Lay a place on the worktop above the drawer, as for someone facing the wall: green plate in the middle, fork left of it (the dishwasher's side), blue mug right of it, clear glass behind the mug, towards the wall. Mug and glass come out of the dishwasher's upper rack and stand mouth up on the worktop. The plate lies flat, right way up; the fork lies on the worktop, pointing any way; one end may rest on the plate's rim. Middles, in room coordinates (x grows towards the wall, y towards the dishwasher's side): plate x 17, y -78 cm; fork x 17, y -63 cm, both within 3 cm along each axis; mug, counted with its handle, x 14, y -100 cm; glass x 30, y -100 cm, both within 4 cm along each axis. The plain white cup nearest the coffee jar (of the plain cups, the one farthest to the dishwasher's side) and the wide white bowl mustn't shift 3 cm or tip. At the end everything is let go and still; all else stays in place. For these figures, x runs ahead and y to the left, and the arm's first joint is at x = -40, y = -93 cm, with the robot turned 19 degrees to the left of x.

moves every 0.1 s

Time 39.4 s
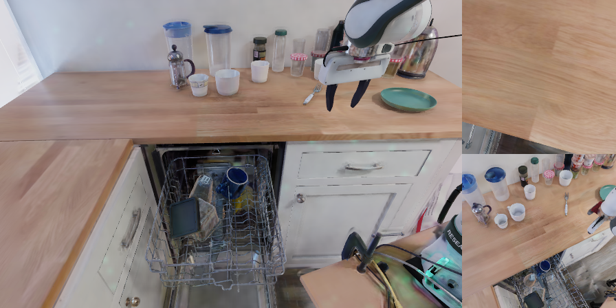C538 R584598427496600505596502528083e621484323

R496501512500506500460
R493501523499512500460
R486503544498520499468
R483504555497526499487
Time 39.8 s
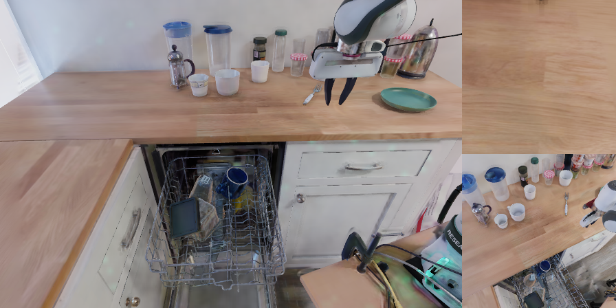C538 R581599439497600504600503505039e618486334

R481503561497528499500
R482502560497529499500
R482501559498529499500
R481502558498528499500
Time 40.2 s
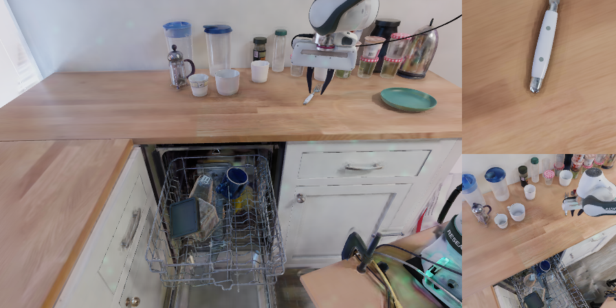C538 R573601464498600502593503462036e613492357

R485502545498522499500
R489500534498516499500
R495498515499507499500
R499499504
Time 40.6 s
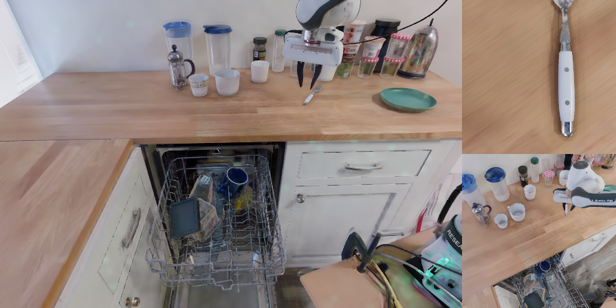C538 R570601475499600500584501446036e610499369

R501501498
hold
hold
hold
R506505509
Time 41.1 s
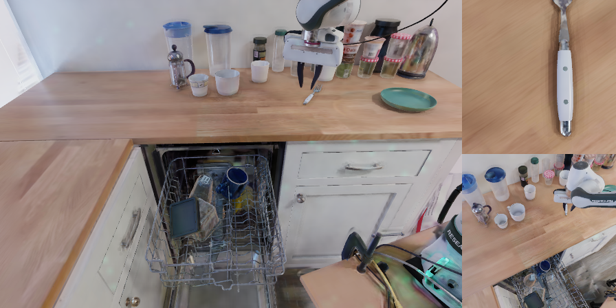C538 R570601475500600500584501446036e610500369

R511510518
R517518531500501500500
R519521536
R517521533
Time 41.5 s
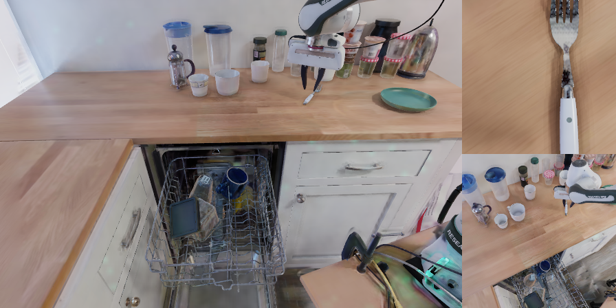C538 R578609487500600501584501445036e610506377

R514521527499501500500
R507519516
R503518509
R500511502
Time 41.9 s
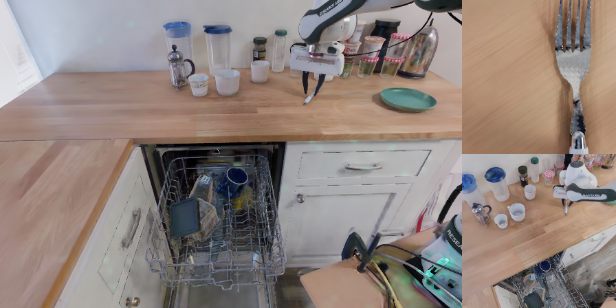C538 R581616492500600500583500444036e610512384

R499505501
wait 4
R500504500
R500507500
R500507500
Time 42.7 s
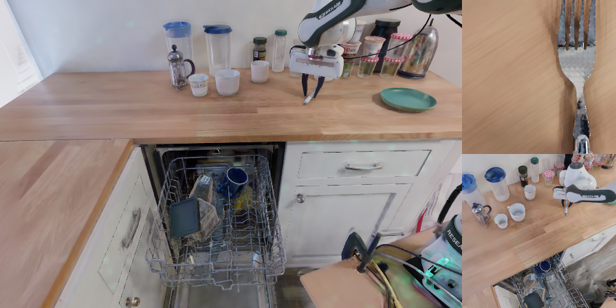C538 R581619492500600500583500444036e610513384

R500503501
R500499500500500500464
R500499500500500500464
R500500500500500500479
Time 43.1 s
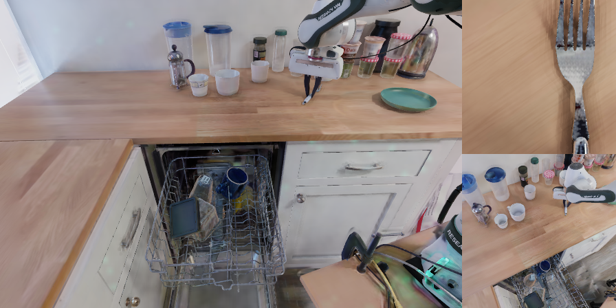C538 R581619493500600500583500444015e610513384

R500500500500500500485
R500500500500500500485
R500500500500500500486
R500493500
R500485500
